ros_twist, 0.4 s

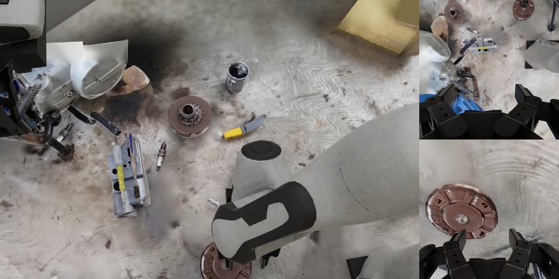R 87 8 48, -47 10 -88, -11 -99 -6, 63. L 299 304 521, 0 -1 -100, -100 2 0, 85. Camera 0 104 1019, 37 -6 -93, -17 -99 0

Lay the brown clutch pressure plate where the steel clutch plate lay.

right_twist: {linear: {x: 0.001, y: 0.000, z: 0.001}, angular: {x: 0.01, y: 0.01, z: -0.01}}
right_gripper: {position: 0.063}
left_twist: {linear: {x: 0.000, y: 0.000, z: 0.000}, angular: {x: 0.00, y: 0.00, z: 0.00}}
left_gripper: {position: 0.085}
